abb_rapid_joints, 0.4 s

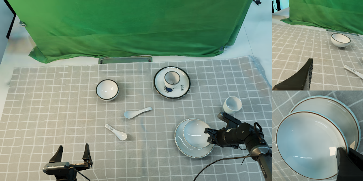R joints -8 82 -38 19 43 3, 233 -260 74, 12 27 -95, -38 -87 -30, 5. L joints 5 1 3 -15 14 7, 181 296 151, 97 1 -24, 5 -99 13, 99. Camera 30 37 971, 44 2 -90, 1 -100 -2
T_ROB_R: MoveAbsJ [-7.5,81.5,-37.7,18.7,43.3,2.7], vmax, fine, tool0;
T_ROB_R: g_MoveTo 5.2;
T_ROB_L: MoveAbsJ [5.2,0.6,2.9,-14.5,14.4,7.3], vmax, fine, tool0;
T_ROB_L: g_MoveTo 99.2;

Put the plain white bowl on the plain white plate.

T_ROB_R: MoveAbsJ [-7.7,84.1,-34.4,21.9,38.1,-1.6], vmax, fine, tool0;
T_ROB_R: g_MoveTo 0.0;
